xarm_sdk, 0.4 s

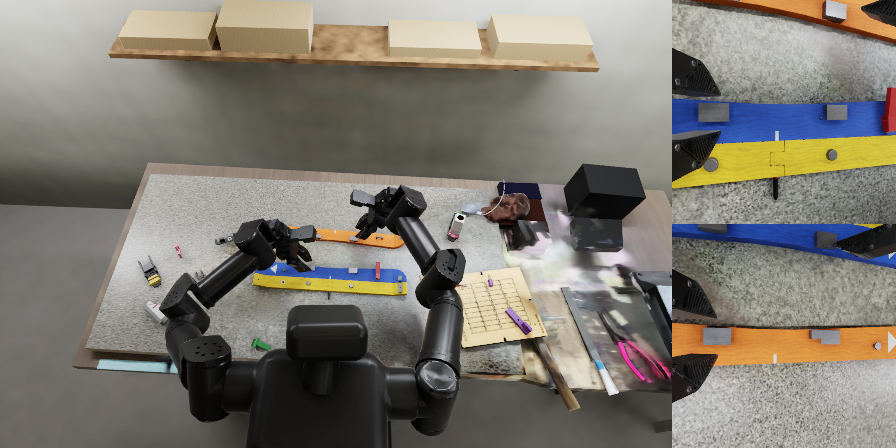R 612 -88 72, 2 43 -90, 100 -5 0, 32. L 483 94 51, -1 -42 -91, -100 2 0, 32. Camera -151 -37 1344, 53 2 -85, 5 -100 0
right.set_servo_cartesian([612.5, -87.6, 72.3, 179.9, -25.2, 87.4])
right.set_gripper_position(266)
left.set_servo_cartesian([483.0, 93.9, 51.4, 179.7, -25.1, -91.2])
left.set_gripper_position(263)

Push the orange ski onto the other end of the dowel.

right.set_servo_cartesian([612.1, -88.4, 71.4, 179.9, -25.1, 87.2])
right.set_gripper_position(276)
left.set_servo_cartesian([490.7, 91.2, 53.7, 182.4, -23.9, -94.9])
left.set_gripper_position(273)
